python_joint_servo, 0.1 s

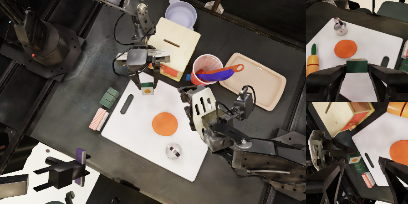R joints 14 -4 24 -43 50 166, -1 -40 192, 41 53 -74, -45 -59 -67, 57. L joints 23 6 29 -55 61 120, 7 77 120, -62 -40 -67, -46 88 -10, 35. Camera -137 -9 707, 18 8 -98, 43 -90 0
right.servo_j([0.249, -0.066, 0.418, -0.753, 0.874, 2.896])
right.gripper.move(0.057)
left.servo_j([0.407, 0.112, 0.500, -0.965, 1.063, 2.091])
left.gripper.move(0.035)

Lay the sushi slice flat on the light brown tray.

left.servo_j([0.420, 0.141, 0.476, -1.156, 1.017, 2.078])
left.gripper.move(0.000)
